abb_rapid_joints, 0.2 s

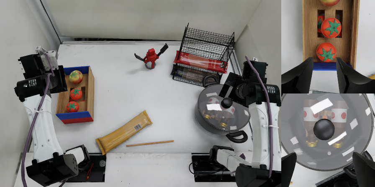R joints -7 62 74 -69 12 17, 224 -356 238, 50 -28 -82, -47 -88 1, 87. L joints 19 66 81 -62 8 9, 267 378 265, 66 7 -75, 12 -99 1, 36. Camera -155 46 951, 49 -1 -87, 0 -100 1
T_ROB_R: MoveAbsJ [-7.1,61.6,74.3,-69.0,11.9,17.4], vmax, fine, tool0;
T_ROB_R: g_MoveTo 86.6;
T_ROB_L: MoveAbsJ [19.4,66.5,80.8,-62.4,8.3,9.3], vmax, fine, tool0;
T_ROB_L: g_MoveTo 36.1;

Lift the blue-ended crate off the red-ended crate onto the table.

T_ROB_R: g_MoveTo 87.4;
T_ROB_L: MoveAbsJ [21.5,79.7,89.7,-69.1,7.4,13.0], vmax, fine, tool0;
T_ROB_L: g_MoveTo 35.6;
